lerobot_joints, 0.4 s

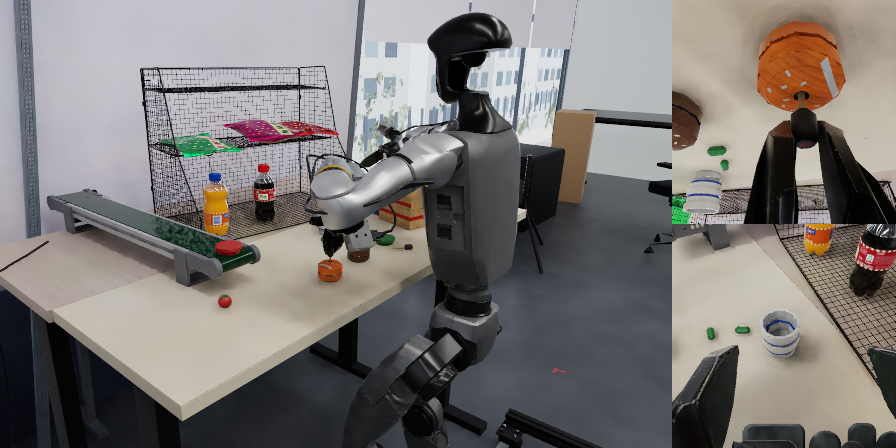R joints -52 -81 55 16 71 0 55, 344 -175 159, 46 78 -42, 86 -51 0, 70. L joints -24 74 -23 -40 48 -54 -65, 207 147 66, 38 -14 -91, 35 94 0, 12. Camera -401 902 443, 59 -75 -32, -78 -62 1
{"right_j1.pos": -51.9, "right_j2.pos": -81.2, "right_j3.pos": 54.7, "right_j4.pos": 15.6, "right_j5.pos": 71.2, "right_j6.pos": -0.1, "right_j7.pos": 55.1, "right_grip.pos": 86, "left_j1.pos": -24.0, "left_j2.pos": 74.1, "left_j3.pos": -22.9, "left_j4.pos": -40.5, "left_j5.pos": 48.3, "left_j6.pos": -53.9, "left_j7.pos": -65.4, "left_grip.pos": 15}

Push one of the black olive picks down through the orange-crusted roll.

{"right_j1.pos": -51.9, "right_j2.pos": -81.2, "right_j3.pos": 54.7, "right_j4.pos": 15.6, "right_j5.pos": 71.2, "right_j6.pos": -0.1, "right_j7.pos": 55.1, "right_grip.pos": 86, "left_j1.pos": -21.5, "left_j2.pos": 71.5, "left_j3.pos": -23.6, "left_j4.pos": -39.4, "left_j5.pos": 53.9, "left_j6.pos": -54.8, "left_j7.pos": -63.4, "left_grip.pos": 0}
